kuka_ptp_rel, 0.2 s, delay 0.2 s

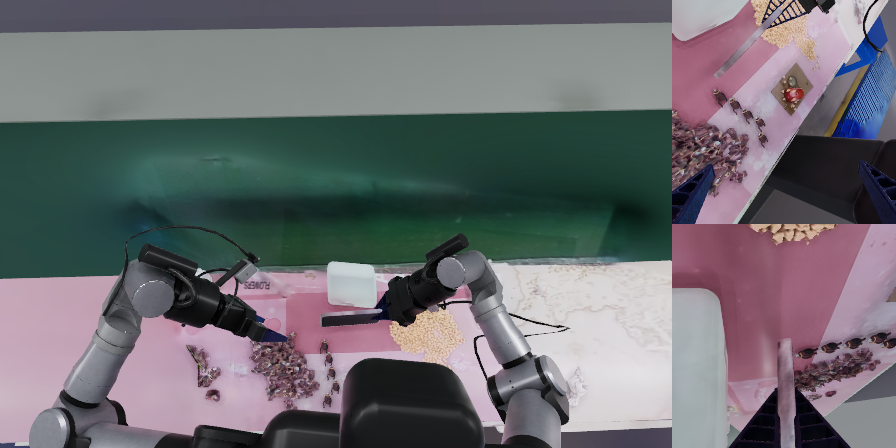R joints -47 -30 26 -77 -80 88 24, 358 -26 99, -20 56 -81, -98 -19 11, 10. L joints -9 71 15 -118 118 89 85, 263 202 285, 0 -73 -69, -48 -61 64, 103. Camera 44 59 1234, 45 3 -89, 8 -100 1

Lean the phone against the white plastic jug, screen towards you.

R: PTP_REL {A1 -1.42, A2 1.37, A3 0.63, A4 5.29, A5 1.18, A6 -0.61, A7 2.13}
R: GRIP(0.0)
L: PTP_REL {A1 0.22, A2 0.47, A3 -0.18, A4 0.00, A5 0.24, A6 -0.42, A7 0.21}
L: GRIP(103.3)
